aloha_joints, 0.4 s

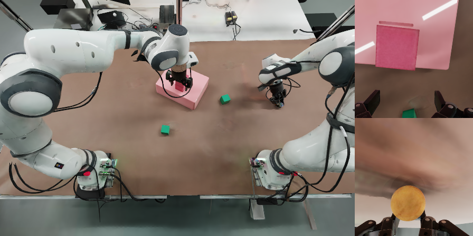R joints -7 34 1 -118 -34 107 -17, 383 -696 32, -62 -46 -63, 60 -80 1, 32. L joints -22 25 -35 -98 14 119 -37, 401 14 225, -3 -2 -100, -41 -91 3, 84. Camera -52 21 935, 35 1 -94, 0 -100 -1
[-0.388, 0.441, -0.611, -1.713, 0.244, 2.074, -0.638, 0.99, -0.121, 0.591, 0.014, -2.065, -0.587, 1.868, -0.293, 0.37]

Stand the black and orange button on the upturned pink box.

[-0.364, 0.114, -0.676, -2.258, 0.097, 2.348, -0.831, 1.00, -0.086, 0.233, 0.173, -2.319, -0.477, 2.064, -0.407, 0.00]
